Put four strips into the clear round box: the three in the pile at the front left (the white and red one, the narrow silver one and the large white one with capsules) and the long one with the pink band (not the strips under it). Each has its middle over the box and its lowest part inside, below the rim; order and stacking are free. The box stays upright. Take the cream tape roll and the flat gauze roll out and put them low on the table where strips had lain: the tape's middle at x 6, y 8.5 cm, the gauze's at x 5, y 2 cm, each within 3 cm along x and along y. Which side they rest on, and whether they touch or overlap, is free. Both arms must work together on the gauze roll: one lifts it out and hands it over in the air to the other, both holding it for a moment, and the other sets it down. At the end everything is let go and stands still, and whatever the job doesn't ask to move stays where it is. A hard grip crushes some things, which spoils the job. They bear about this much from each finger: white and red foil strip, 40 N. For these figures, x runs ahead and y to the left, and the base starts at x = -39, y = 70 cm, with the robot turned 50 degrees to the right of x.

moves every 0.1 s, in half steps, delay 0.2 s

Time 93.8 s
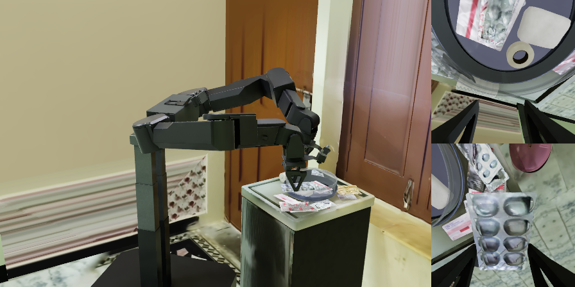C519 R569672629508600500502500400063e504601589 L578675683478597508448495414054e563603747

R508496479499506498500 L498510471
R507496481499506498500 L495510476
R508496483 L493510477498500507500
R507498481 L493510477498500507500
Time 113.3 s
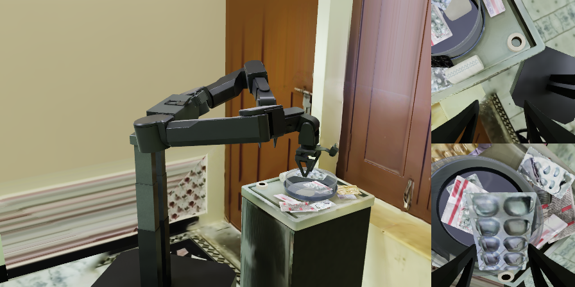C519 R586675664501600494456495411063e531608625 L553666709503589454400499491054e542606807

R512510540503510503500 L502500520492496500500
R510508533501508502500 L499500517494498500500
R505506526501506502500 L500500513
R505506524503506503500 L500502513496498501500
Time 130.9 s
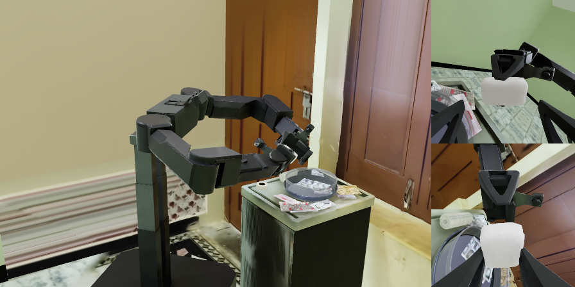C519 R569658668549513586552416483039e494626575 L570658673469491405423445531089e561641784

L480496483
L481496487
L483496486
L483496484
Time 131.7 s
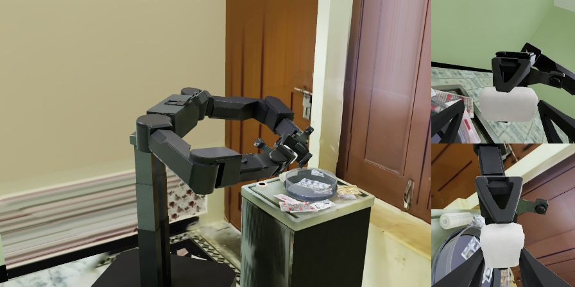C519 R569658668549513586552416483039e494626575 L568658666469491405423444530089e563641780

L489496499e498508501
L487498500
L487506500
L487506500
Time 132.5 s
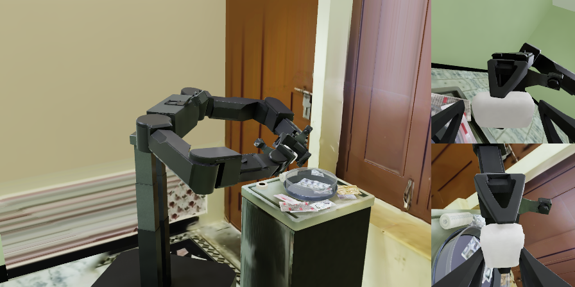C519 R569658668549513586552416483039e494626575 L567657665468490406423445532089e563642780

hold
L500500500500500500495
L500500500500500500495
L500500500500500500492
L500500500500500500492
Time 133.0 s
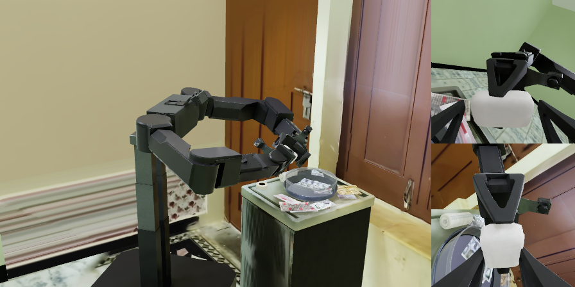C519 R569658668549513586552416483039e494626575 L567657665468490406423445532086e563642780

L500500500500500500492
L500500500500500500492
L500500500500500500492
L500500500500500500492
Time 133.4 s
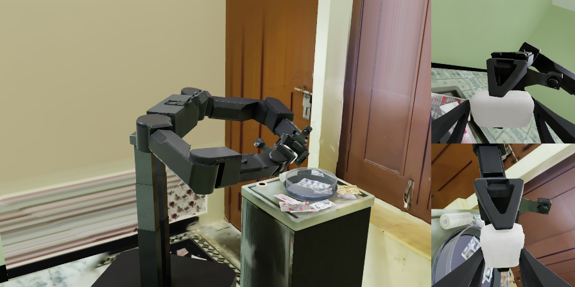C519 R569658668549513586552416483039e494626575 L567657665468490406423445532074e563642780

L500500500500500500492
L500500500500500500492
L500500500500500500492
L500500500500500500492
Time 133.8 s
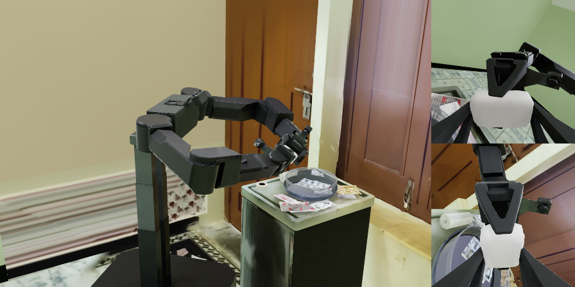C519 R569659668549513586552416483039e494626575 L567657665468490406423445532062e563642780

L500500500500500500492
L500500500500500500495
L500500500500500500495
L500500500500500500506
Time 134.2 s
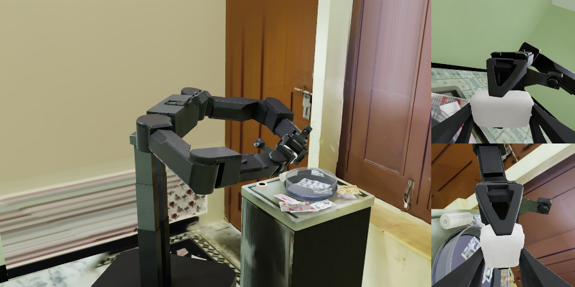C519 R569659668549513586552416483039e494626575 L567657665468490406423445532061e563642780

hold
hold
hold
hold
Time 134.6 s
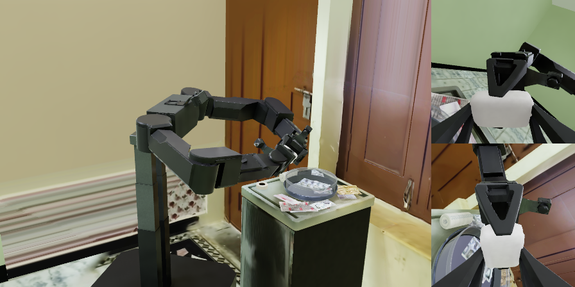C519 R569659668549513586552416483039e494626575 L567657665468490406423445532061e563642780

hold
R500500500500500500514
R500500500500500500514
R500500500500500500510
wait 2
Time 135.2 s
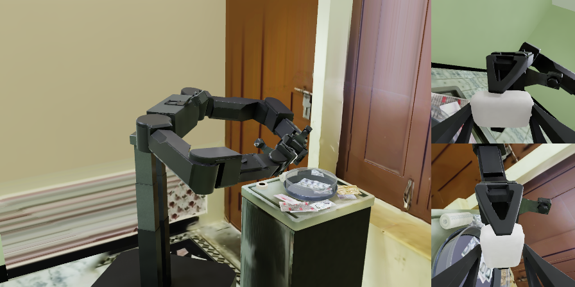C519 R569659668549513586552416483051e494626575 L567657665468490406423445532061e563642780

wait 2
R484496475
R471492450
R470494425493500504500 L498504501507500496500
R469494428486496508500 L496506499515500494500
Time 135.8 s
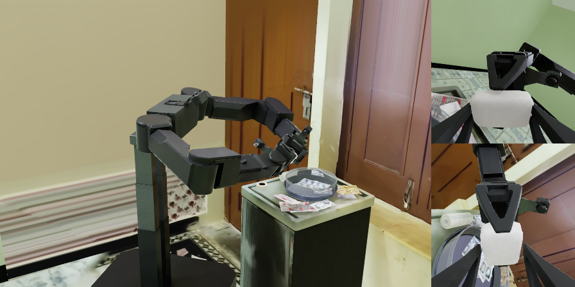C519 R568658665549512586552417482052e491625574 L567657666468490406423445532061e563642780

R482488451487496506500 L494498500513502494500
R493500448481496512500 L492492502520502490500
R496512443473492522500 L495496504530498487500
R511502432472496519500 L487496506533500484500
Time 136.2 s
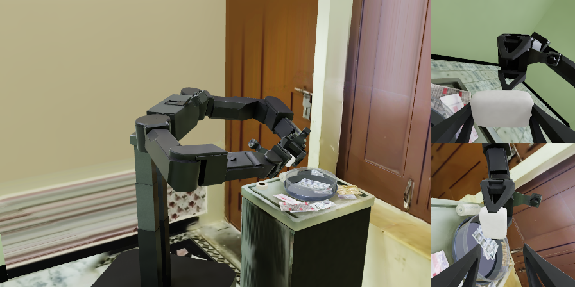C519 R561657654544522587557419491052e480621569 L565661664467501406422444527061e563640780

R516496435477500513500e493472504 L485494506535502484500
R511504453483500511500e499486502 L486498502535502485500e497454503
R509500466488498508500 L484496503533502484500e498460499
R507494475491498505500 L483492499529502485500
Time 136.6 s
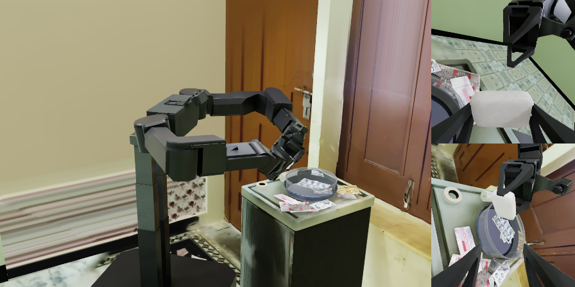C519 R560660644535542584568427508052e478614570 L563664665468529410416447512061e563630780

R510490478491500505500 L482488495533504484500
R508496483491498505500 L479492494535504484500
R508496483491498505500 L477500494535504484500e502456470
R506500484491500505500 L479502498535504485500e502462470
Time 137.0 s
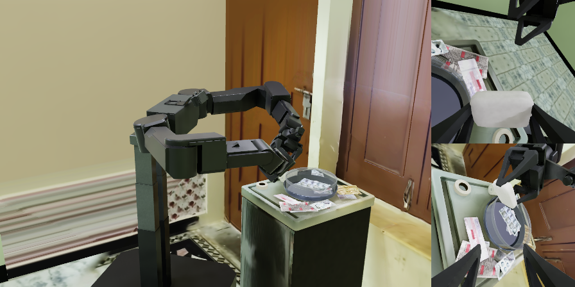C519 R560659639531549581571431514052e478613570 L561667665473554420412453499061e563623778

R506502484491500505500 L479498494531504485500
R504502484493498506500 L481490491530504483500
R506500486493498504500 L482494495535504484500
R508500485493500504500 L483504499537502485500
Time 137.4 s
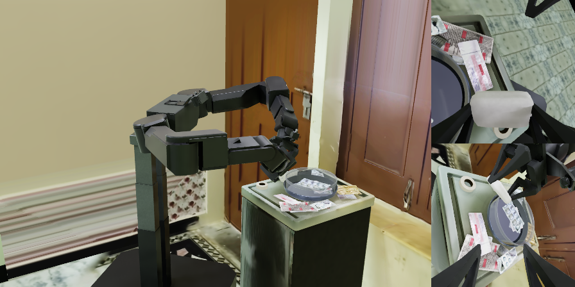C519 R559659637528554580573435518052e479611571 L558670665478575437408463489061e564615771

R504500486493500504500 L485502498535502484500e499466446
R504502486493500504500 L485502498535504484500e498474444
R504500486493500504500 L483500492531504487500
R505500488493500504500 L485502492533502486500
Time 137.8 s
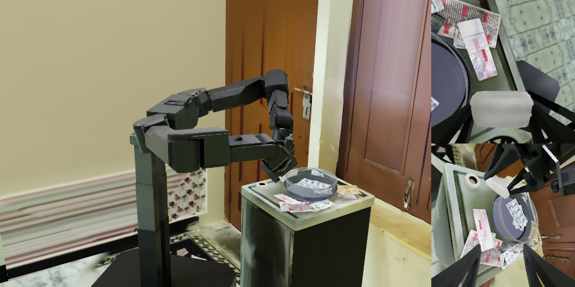C519 R559660635526557578575437522052e480609572 L556673666486591461405477481061e563606760

R505500488495498504500 L496500495534502482500
R505502488495498504500 L503502497534500482500
R506502486493500504500 L507504496536498481500e482470426
R505500488493500504500 L504522493523498487500e492494444
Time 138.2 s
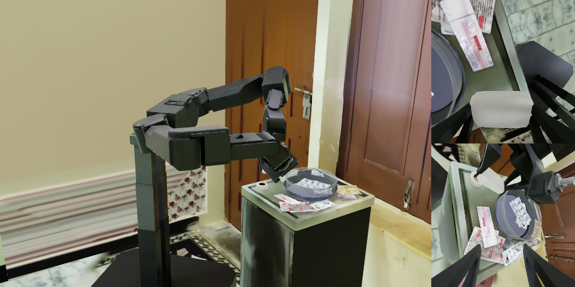C519 R559660633523560576576440525052e480608572 L551675666493599485403490480061e562601747

R505498488495500504500 L497544488507498494500
R505500488 L502556501
R505500490495500504500 L500556506
R504500493 L499546502
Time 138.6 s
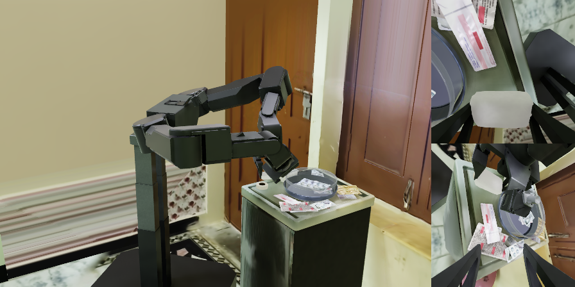C519 R559660631521563575577442527052e481607573 L551681665501600498402500478061e561600736

R505498494 L500530500
R504500493 L500524500
R503500491496502501500 L502522499
R503500491495502504500 L502522501
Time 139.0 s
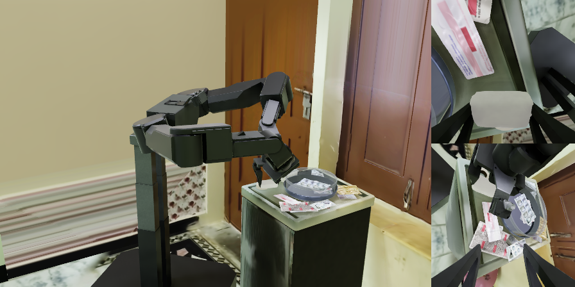C519 R559660630520564574578444528052e481606573 L551689665500600499402500478061e562605734

R504500493 L502516501
R506500492 L502514501
R504500493496500501500 L504514499
R503500491 L502518499
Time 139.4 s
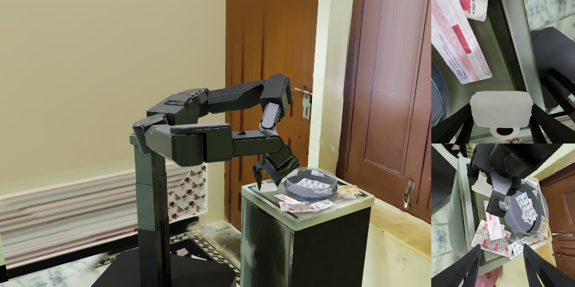C519 R559660629519566573578445529052e481606574 L550692666500600499402500478061e563607734

R504498493496500501500 L502516499
R505500494 L504510499
R503500497 L506504498
R503500497 L506502498
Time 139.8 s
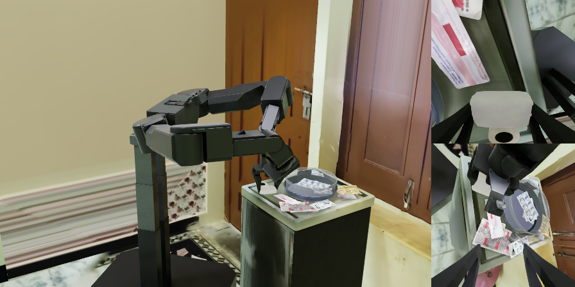C519 R559660628518566572578446530052e481606574 L550694666500600499402500479061e563609733

R503500497 L506502498
R503500497 L508502498
R504498499 L506500498
L504500499
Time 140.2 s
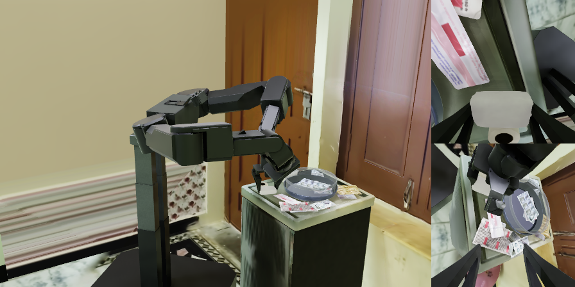C519 R559660628518567572579446530052e482605574 L550695666500600499402500479061e563609733

hold
hold
hold
L502500499500500500514
L502500499500500500510
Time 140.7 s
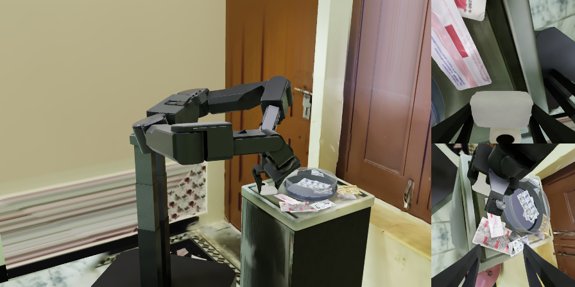C519 R559660628518567572579446530052e482605574 L550695665500600499402500478061e563609733

L500500500500500500506
L500500500
hold
hold
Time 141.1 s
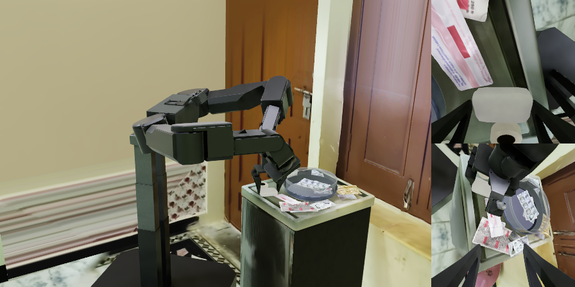C519 R559660628518567572579446530052e482605574 L551695665500600499402500478071e563609733

L500470500
L501442502
L502416499496500499500
L506400498488500495500
L502404508489500497500
